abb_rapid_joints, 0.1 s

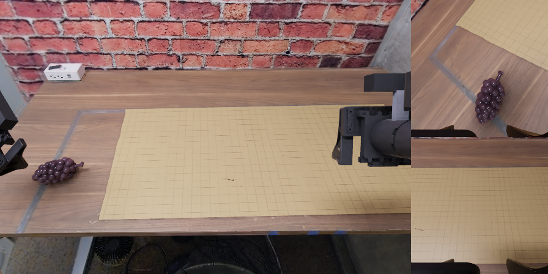R joints -1 72 71 -41 -1 0, 338 -255 233, 74 0 -67, -1 -100 -1, 74. L joints 39 125 120 -66 38 89, 432 503 152, 58 -33 -75, -73 -61 -30, 74. Camera 7 45 641, 69 -1 -72, -2 -100 -1
T_ROB_R: MoveAbsJ [-0.9,72.2,71.0,-40.6,-0.8,-0.2], vmax, fine, tool0;
T_ROB_R: g_MoveTo 74.0;
T_ROB_L: MoveAbsJ [38.6,125.4,120.2,-66.2,38.0,88.5], vmax, fine, tool0;
T_ROB_L: g_MoveTo 74.0;

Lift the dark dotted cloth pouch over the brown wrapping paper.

T_ROB_L: MoveAbsJ [40.4,137.1,132.7,-78.9,37.6,106.3], vmax, fine, tool0;
